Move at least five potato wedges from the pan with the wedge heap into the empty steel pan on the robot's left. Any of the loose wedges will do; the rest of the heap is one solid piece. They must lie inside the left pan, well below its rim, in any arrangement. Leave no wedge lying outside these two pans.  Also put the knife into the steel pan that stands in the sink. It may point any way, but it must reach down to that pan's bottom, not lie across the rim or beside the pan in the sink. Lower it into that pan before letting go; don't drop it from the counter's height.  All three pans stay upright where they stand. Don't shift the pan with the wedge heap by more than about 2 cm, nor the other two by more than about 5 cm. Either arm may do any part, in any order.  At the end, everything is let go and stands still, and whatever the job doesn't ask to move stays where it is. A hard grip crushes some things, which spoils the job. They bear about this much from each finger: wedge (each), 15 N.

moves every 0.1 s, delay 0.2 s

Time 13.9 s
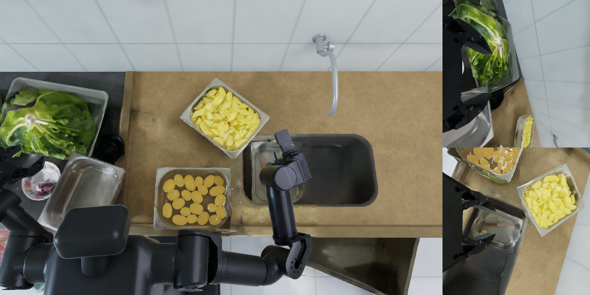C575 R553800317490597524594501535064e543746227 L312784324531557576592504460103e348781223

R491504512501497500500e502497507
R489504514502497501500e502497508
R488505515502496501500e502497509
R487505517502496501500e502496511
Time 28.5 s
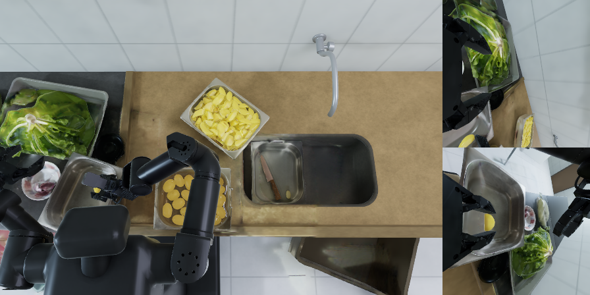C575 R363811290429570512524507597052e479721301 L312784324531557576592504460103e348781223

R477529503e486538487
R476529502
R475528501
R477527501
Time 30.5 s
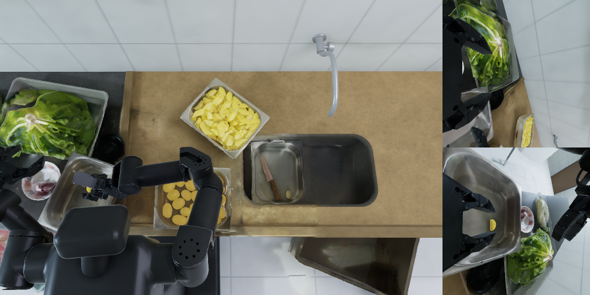C575 R356808290430570511524509597057e482745292 L312784324531557576592504460103e348781223

R513464502502500501494
R504487504502500501494
R502500502501500499494
R501500501501500499494
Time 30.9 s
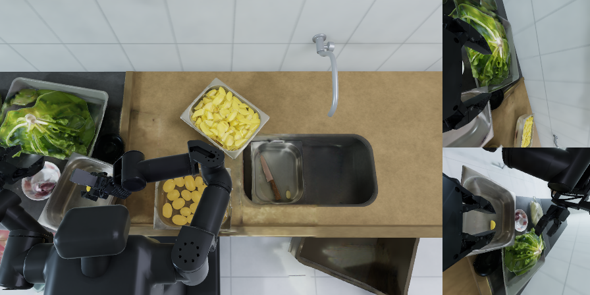C575 R362791289429569512524509597050e490738295 L312784324531557576592504460103e348781223

R500500500500500500494
R501500500500500500495
hold
hold
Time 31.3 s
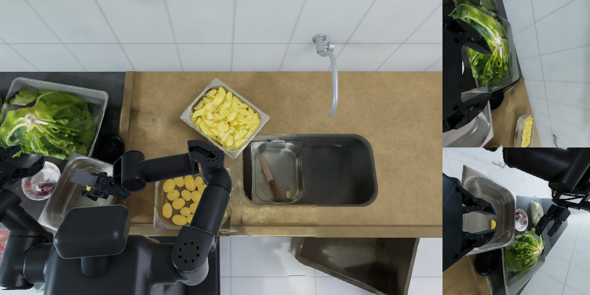C575 R362791289429570512524508597044e490737296 L312784324531557576592504460103e348781223

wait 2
R500501504499502500500e500499500
R501504514497506500500e501498501
R504508529495513499500e501495502
R509513546493520498500e502493503
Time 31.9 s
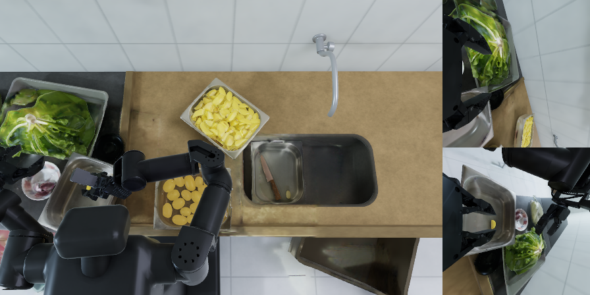C575 R363791290430570512526509596042e490737296 L312784324531557576592504460103e348781223

R516518562491527497500e503491503
R527522578491533496500e503489504
R541525590491539495500e504487504
R559527599492544494500e504486504
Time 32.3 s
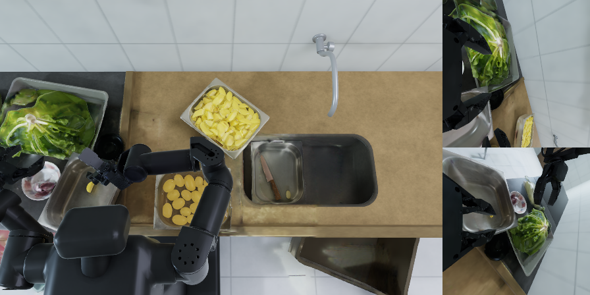C575 R366796307436573523551518584042e490735296 L312784324531557576592504460103e348781223

R579526602493547492500e505485504
R597522598494550491500e505485504
R611516589496551491500e505485503
R619510573496550491500e505486503
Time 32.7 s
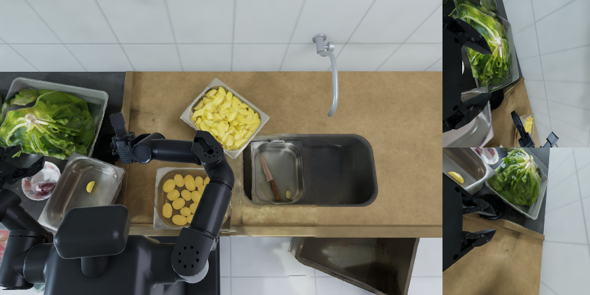C575 R394808350471584546595519525042e492729298 L312784324531557576592504460103e348781223

R620503556497549491500e504486503
R612495538498545492500e503487502
R598492522498539494500e504489502
R580490512499533496500e503491501
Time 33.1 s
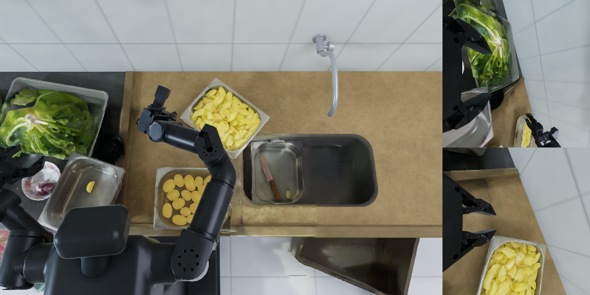C575 R442812377517588545588506453042e494723299 L312784324531557576592504460103e348781223

R558491505500524497500e502493501
R533493503500513498500e501496501
R513497501500505499500e499499500
R503499501
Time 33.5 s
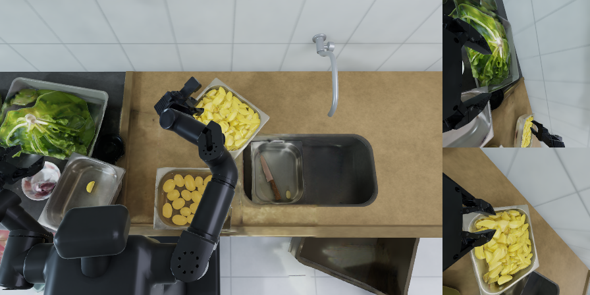C575 R470809381538587532563501422042e495720300 L312784324531557576592504460103e348781223

hold
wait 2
R500510500
R500520500
R499526498
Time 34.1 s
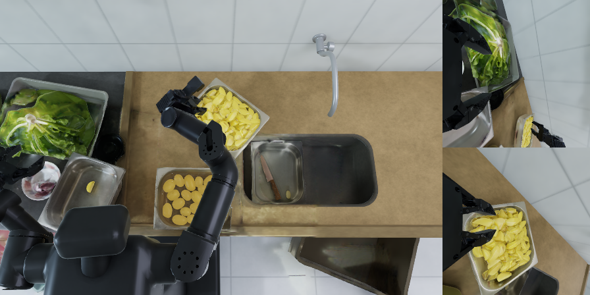C575 R474808381540587530559501419042e495720300 L312784324531557576592504460103e348781223

R499525498
R499522498
R499520498
R498513498499500500495
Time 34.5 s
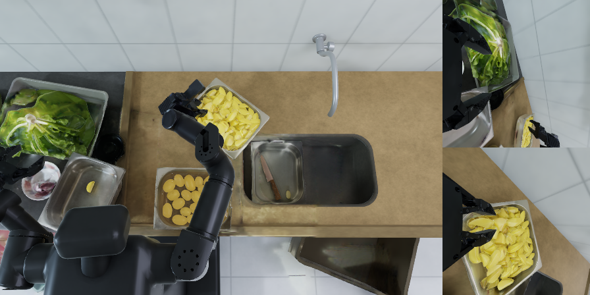C575 R474816382540587530559501419042e492724300 L312784324531557576592504460103e348781223

R498506498499500500495
R498502499500500500494
R499502498500500500494
R499502498500500500494
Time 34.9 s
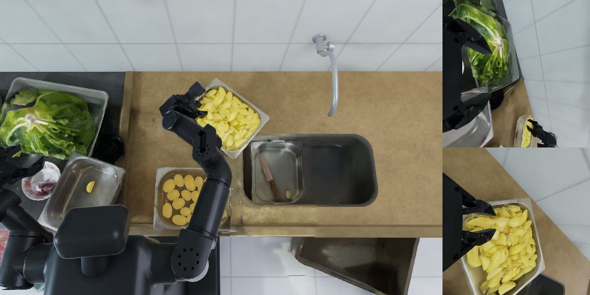C575 R474820382540587530559501419038e490727299 L312784324531557576592504460103e348781223

R499502498500499500494
R499501499500499500494
R500501500500500500494
R501501500500500500494
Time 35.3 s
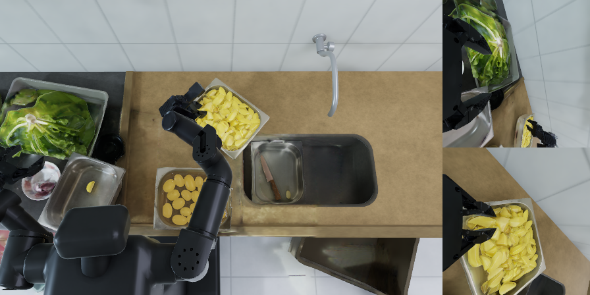C575 R474821382540587530559501419032e490727299 L312784324531557576592504460103e348781223

R500501500500500500495
R500500500500500500507
R500495500
R500491500
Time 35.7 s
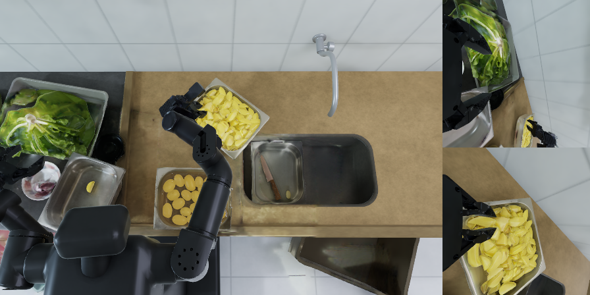C575 R474821382540587530559501419031e490727299 L312784324531557576592504460103e348781223

R500481501
R500474502
R500468503
R500466503
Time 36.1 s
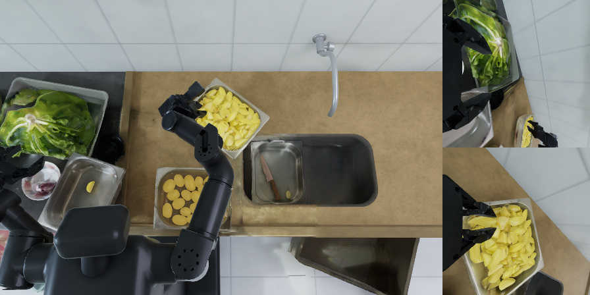C575 R474817381540587529559500419031e492725299 L312784324531557576592504460103e348781223

R500477504
R499490504
R500497501
R500498501
